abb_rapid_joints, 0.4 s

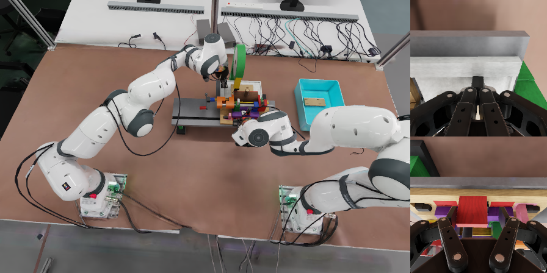R joints 26 -8 22 -152 -74 153 -66, 362 -199 173, 63 0 -77, -2 100 -2, 64. L joints -43 66 1 -38 -11 116 -132, 597 -98 146, 5 -26 -96, 100 5 4, 1. Camera -163 -22 1113, 41 2 -91, 7 -100 1
T_ROB_R: MoveAbsJ [26.5,-8.2,21.9,-152.1,-74.4,153.2,-65.7], vmax, fine, tool0;
T_ROB_R: g_MoveTo 64.3;
T_ROB_L: MoveAbsJ [-43.3,65.7,0.8,-37.9,-11.3,115.7,-132.1], vmax, fine, tool0;
T_ROB_L: g_MoveTo 0.6;

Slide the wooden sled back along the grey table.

T_ROB_R: MoveAbsJ [28.0,-3.5,23.6,-147.1,-72.8,151.6,-65.5], vmax, fine, tool0;
T_ROB_R: g_MoveTo 64.2;
T_ROB_L: MoveAbsJ [-43.0,61.3,2.1,-44.3,-9.3,111.8,-131.3], vmax, fine, tool0;
T_ROB_L: g_MoveTo 0.2;
